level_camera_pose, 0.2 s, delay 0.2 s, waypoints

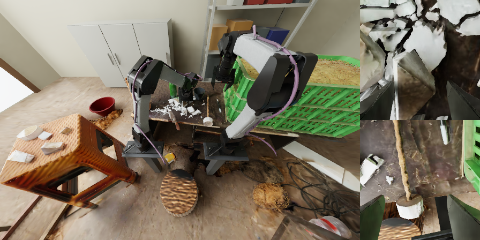R 224 338 527, 13 91 39, 95 -1 -30, 63. L 28 512 619, -2 79 61, 100 0 3, 52. Camera 547, -2 76 65, 100 3 0
R556585382513591539595499470063 L507628405498579561600500503052

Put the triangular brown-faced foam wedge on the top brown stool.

R556584382512591539596500470063 L506630403498581559600500502053
